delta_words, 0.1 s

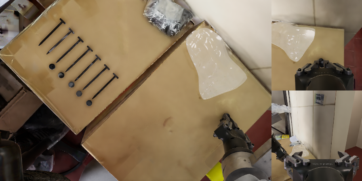R 482 524 -184, -25 25 93, 97 0 26, 102. L 321 669 -107, 28 89 36, 80 -1 -60, 14. Camera 729, 12 99 -6, 99 -12 0

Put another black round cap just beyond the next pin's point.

L up 3 near 1 tipaway 0 close 14
